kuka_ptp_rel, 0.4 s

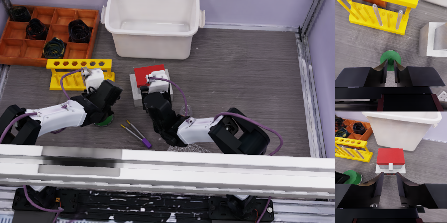R joints 52 97 45 33 39 11, 345 -16 130, 94 21 -25, 22 -97 1, 39. L joints -38 87 46 -17 -37 -42, 312 168 74, 71 20 -68, 28 -96 0, 19. Camera -391 -88 1284, 50 2 -87, 5 -100 0

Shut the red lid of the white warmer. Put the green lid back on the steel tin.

R: GRIP(39.6)
L: PTP_REL {A1 0.03, A2 0.40, A3 -0.13, A4 0.60, A5 0.02, A6 0.02}
L: GRIP(0.0)
